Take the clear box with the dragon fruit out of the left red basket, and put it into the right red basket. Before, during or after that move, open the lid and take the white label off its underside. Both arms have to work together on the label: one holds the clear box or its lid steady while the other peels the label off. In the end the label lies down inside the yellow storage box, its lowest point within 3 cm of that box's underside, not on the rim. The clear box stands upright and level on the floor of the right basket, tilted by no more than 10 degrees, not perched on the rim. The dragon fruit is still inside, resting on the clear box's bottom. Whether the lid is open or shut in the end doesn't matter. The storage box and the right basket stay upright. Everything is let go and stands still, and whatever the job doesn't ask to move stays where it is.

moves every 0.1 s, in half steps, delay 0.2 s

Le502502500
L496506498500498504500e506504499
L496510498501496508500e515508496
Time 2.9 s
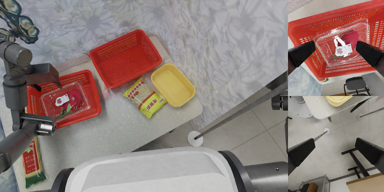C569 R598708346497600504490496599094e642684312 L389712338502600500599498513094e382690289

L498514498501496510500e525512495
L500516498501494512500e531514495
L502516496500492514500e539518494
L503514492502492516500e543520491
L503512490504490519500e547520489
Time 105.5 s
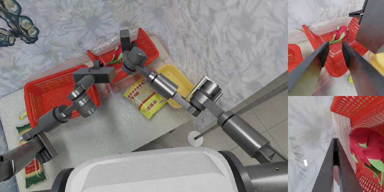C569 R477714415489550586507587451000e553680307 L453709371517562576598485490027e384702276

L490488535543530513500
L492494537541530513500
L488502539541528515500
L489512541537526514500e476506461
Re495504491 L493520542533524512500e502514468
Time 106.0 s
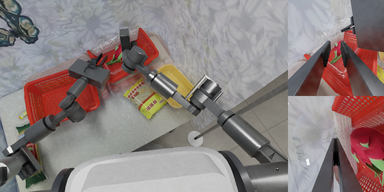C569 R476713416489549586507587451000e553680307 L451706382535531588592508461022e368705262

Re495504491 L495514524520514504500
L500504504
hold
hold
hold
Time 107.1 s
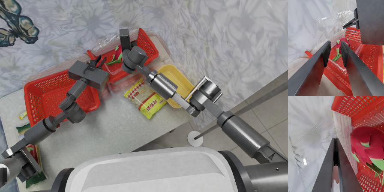C569 R476714415488550586507587451000e552680306 L450710379530538587594504466021e371706262

L509512473454470483505
L506512481455470485505
L504516482455468487506
L506514483455468485500e593472553
L506512481457470485505
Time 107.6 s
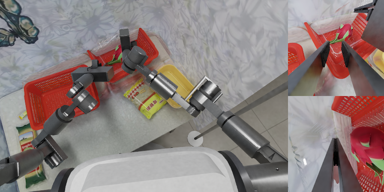C569 R476714415488550586507587451000e552680306 L451713372514568572599484495026e394707273

L504512482455470485500
L505524492459474487500
L506532503467478490500e517462542
L500548516475484493500e490474531
L497558530485490494500
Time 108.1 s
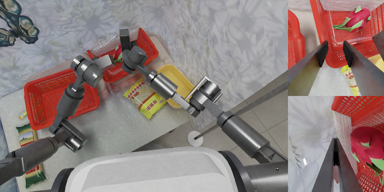C569 R476713415488550586507587451000e552680306 L452719368508591540591477534033e415698286

L496562532487490494500
L499562530486490496500e486482521
L502552522494494499500e478488516
L504542515
L499524506500500500485
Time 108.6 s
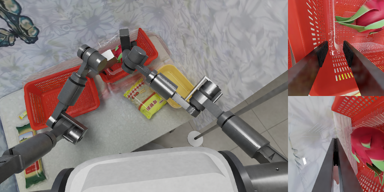C569 R476714415488550586507587451000e552680306 L452735375510596526586479547033e414693292

L500506502498500500485
L502500500500500500495
hold
hold
hold
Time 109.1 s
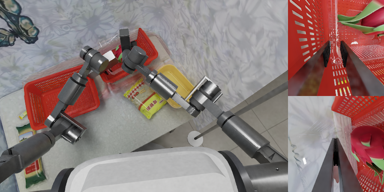C569 R476714415488550586507587451000e552680306 L452739376509596526585479548021e412693292

L500500500500502500480
L500500500500500500480
L500500500500500500483
L500500500500500500483
L500500500500500500483
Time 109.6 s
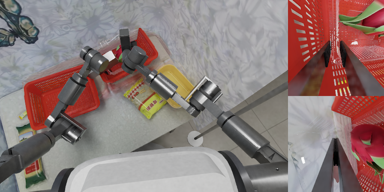C569 R476714415488550586507587451000e552680306 L452740376509596526585479548018e412693292

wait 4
L505498491
L508494479
L511496473
L513500471e483508494
L512502469e478506496
L510502469500506502490
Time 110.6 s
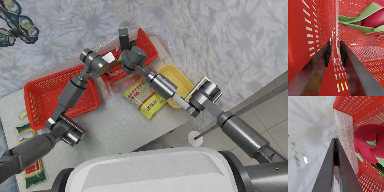C569 R475712415487549586507587452000e552680306 L453739373509596527583478551018e412695290

R502504500 L512504467
R504504500 L512506467498508502490
R504506500 L513506471e489506493
L509506477e484504496
L504506486
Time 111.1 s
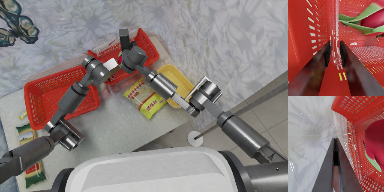C569 R476713415488550586506587451000e552680306 L457739365509596526584478549018e410698287

hold
hold
hold
L500500500500500500519
L500500500500498500519
L500500500500498500511
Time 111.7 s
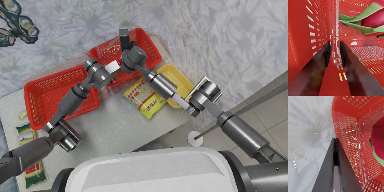C569 R476713415488550586507587451000e552680306 L459739362510596526585478548022e409698287

hold
hold
hold
L497462492506504503500
L494424481510506503500
L492412479512508503500
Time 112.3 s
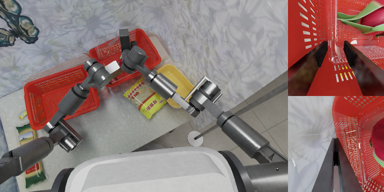C569 R476714415488550586507587451000e552680306 L459738361510596526585478547036e409698287

L492412481512508503500
L492430497521514506500
L492448515531520510500
L491464529541528513495
L490476539547532515495
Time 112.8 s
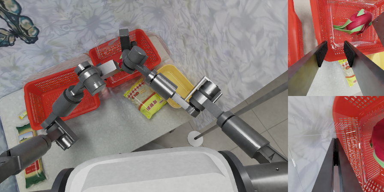C569 R476714415488550586507587451000e552680306 L457717358509591540591476535036e405696289

L489482543548534517494
L489482545550534518495e447540436
L487484543551534516494e453548418
L492486539549532515495
L489484541548532517494
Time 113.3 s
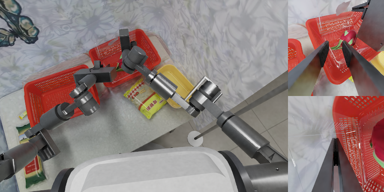C569 R476714415488550586507587451000e552680306 L454711370515566573599484494028e387701279

L489484543548534517495e427514429
L489492543547534515495e444514429
L491500541545532513500
L496512540541530515500
L491520545539526514500
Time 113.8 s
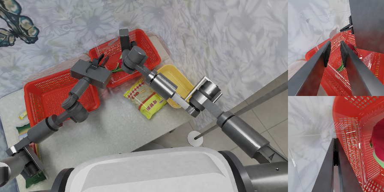C569 R476714415488550586507587451000e552680306 L453706382534531589592508462020e371706262

L493514525521514506500
L498506504
hold
hold
hold
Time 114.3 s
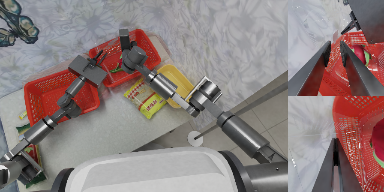C569 R476714415488550586507587451000e552680306 L451709388545516588585524453020e367707256

L504500515
L511498531
L512496536
L512496536
L512496536
L514496536
